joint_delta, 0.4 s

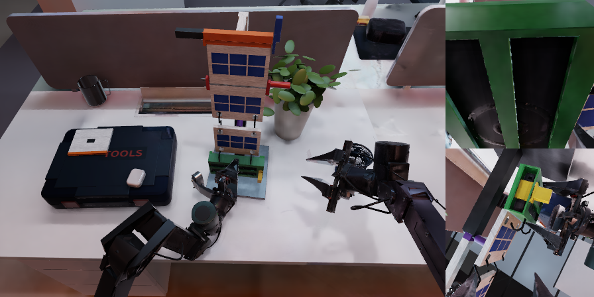R joints -3 87 69 -22 -51 115, 406 -176 218, 49 76 -43, -84 29 -45, 38. L joints -38 130 56 81 -16 -85, 468 6 114, 93 -36 11, -11 2 99, 78. Camera 4 -4 815, 61 6 -79, 5 -100 -3

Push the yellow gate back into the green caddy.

R500500500500500500501 L504502507486509498459
